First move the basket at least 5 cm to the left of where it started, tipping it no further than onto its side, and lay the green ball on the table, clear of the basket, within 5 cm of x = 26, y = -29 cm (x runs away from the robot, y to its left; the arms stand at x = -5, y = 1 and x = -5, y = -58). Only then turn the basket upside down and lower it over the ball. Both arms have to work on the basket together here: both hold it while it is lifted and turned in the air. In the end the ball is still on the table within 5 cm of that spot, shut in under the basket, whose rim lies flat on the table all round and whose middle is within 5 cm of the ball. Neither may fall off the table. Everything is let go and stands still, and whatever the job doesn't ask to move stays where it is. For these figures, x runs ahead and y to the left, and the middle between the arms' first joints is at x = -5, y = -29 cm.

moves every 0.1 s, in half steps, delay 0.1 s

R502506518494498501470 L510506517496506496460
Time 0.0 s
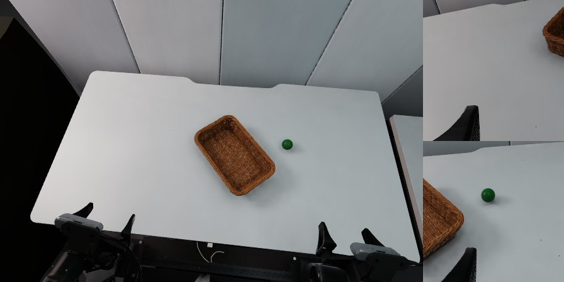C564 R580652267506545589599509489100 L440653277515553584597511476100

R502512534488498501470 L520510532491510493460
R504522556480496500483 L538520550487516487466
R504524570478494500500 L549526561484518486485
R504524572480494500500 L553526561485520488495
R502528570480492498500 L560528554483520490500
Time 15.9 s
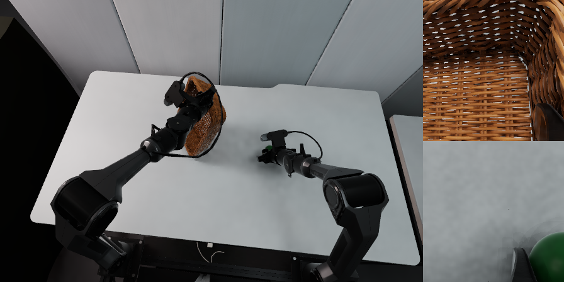C564 R557721347486584553597501524041 L498658367535548581557421522012

R500500500500500500479 L500508498
R500500500500500500480 L500508498
R492480497500498500490 L500508498
R483458496500496502490 L500508498
R460448486500490500490 L500508498
R439448478500484500490 L500508498
R427454472498480500490 L500508498
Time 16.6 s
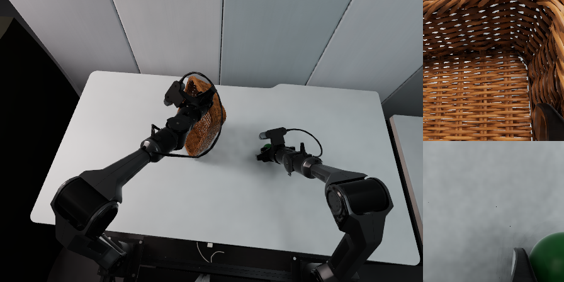C564 R555716347485583554597501526041 L498658367535548581557421522012

R449470477498486500490 L500506498
R449480473498486500490 L500508498
R440486466498482500490 L500508498
R427486458498478500490 L500506498
R444492464498484500490 L500506498
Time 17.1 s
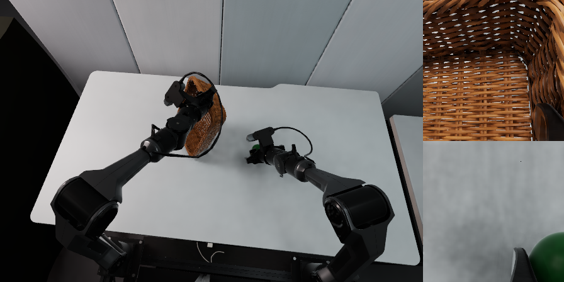C564 R541709342478583552592501539041 L498658367535548581557421522012

R447500457496484498490 L500506500
R444506450496482498490 L500506500
R433506443496478498490 L500506498
R451504455496484498490 L500508498
R453510455498484498490 L500506500
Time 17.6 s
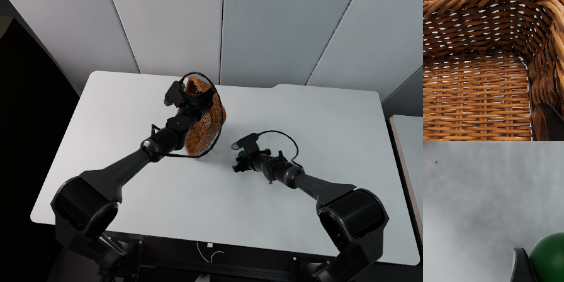C564 R528708335471583548586501551041 L498658367535548581557421522012

R450516449498484498490 L500506500
R446520446498482500490 L500506498
R455516457498484500490 L500506498
R470526467500488500490 L500506500
R481538474498492500490 L500506500
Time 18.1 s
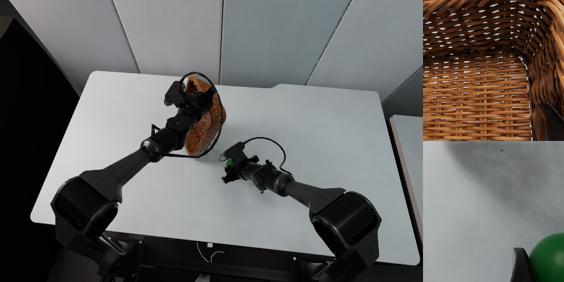C564 R518710327466583545580501560041 L498658367535548581557421522012

R487544477498494498490 L500506498
R490540479 L500506498
R492532481498496500490 L500506500
R494528483 L500508500
R496526484498496500490 L500506498
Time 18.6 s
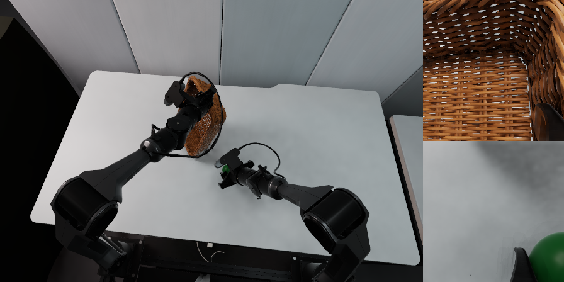C564 R515715324464583543578501563041 L498658367535548581557421522012

R496526484 L500506498
R496526482498496498490 L500508500
R496524482 L500506500
R498518486 L500506498
R501514490 L498506500
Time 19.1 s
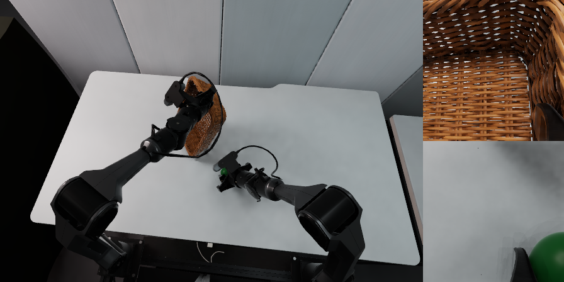C564 R513718323463583543577501564041 L498658367535548581557421522012

R505512491 L500508500
R505510491 L500508500
R505510491 L498506500
R505510491 L500506498
R503508492 L500508500
R501506494 L498506500
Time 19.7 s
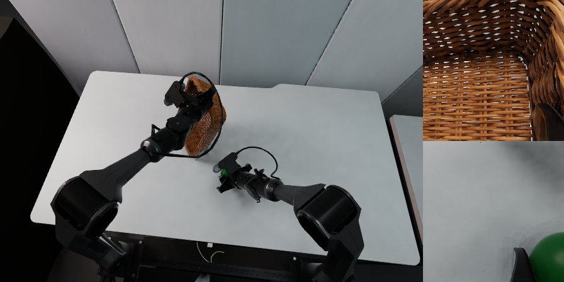C564 R513719322463583542576501564041 L498658367535548581557421522012

R500502498 L498506500
L500506500
L498506500
L498506500
L498506500
R500500500500498500540 L500506500
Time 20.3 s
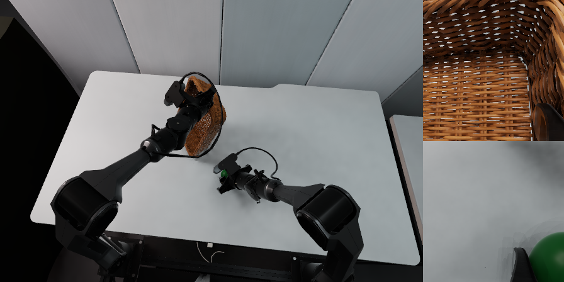C564 R514720321464583542576501564041 L498658367535548581557421522012

R500500500500498500540 L500506500
R500500500500500500540 L498506500
R500500500500500500529 L498506500
R502500502500500500515 L500506498
R500500500500500500505 L498506500
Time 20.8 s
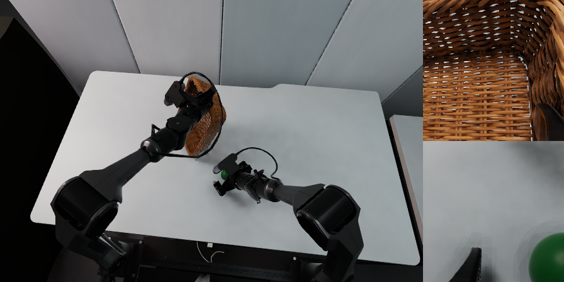C564 R513720321463583542576501565094 L498658367535548581557421522012

L498508500
L500506500
L500506500
R504478500500502502500 L498506500
R506456497502502504500 L498506500
R506434501512508515500 L500506500
